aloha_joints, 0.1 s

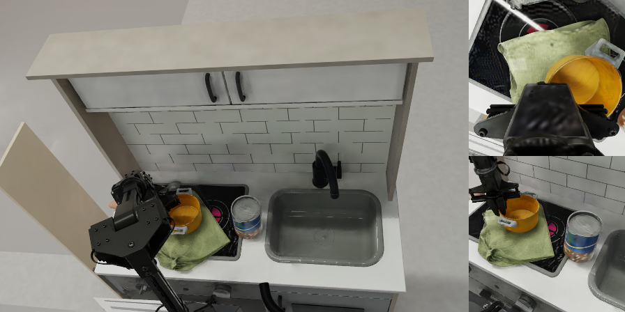R joints 29 5 33 -3 50 0, 240 118 119, 4 -4 -100, 51 -86 6, 4. Camera -201 -239 927, 59 21 -78, 12 -98 -18
[0.503, 0.088, 0.583, -0.059, 0.879, -0.008, 0.07]

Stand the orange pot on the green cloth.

[0.505, 0.114, 0.598, -0.057, 0.830, -0.009, 0.00]
